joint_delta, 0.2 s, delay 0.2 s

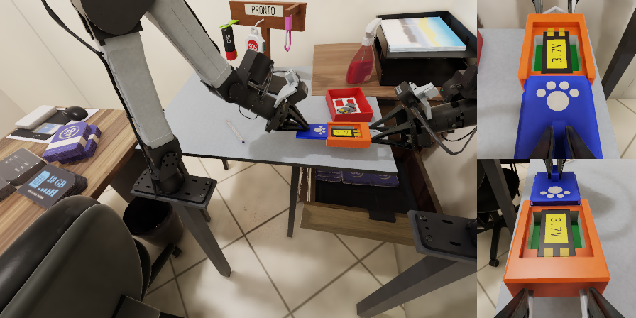R joints 0 100 37 -30 -65 -93, 220 -156 55, -3 91 -42, 100 3 -1, 40. L joints -35 96 32 20 45 34, 216 15 65, 1 -87 -49, -100 -2 1, 9. Camera -241 4 438, 62 29 -73, 28 -95 -14

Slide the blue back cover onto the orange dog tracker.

R500500500500500500460 L481511511513484479491
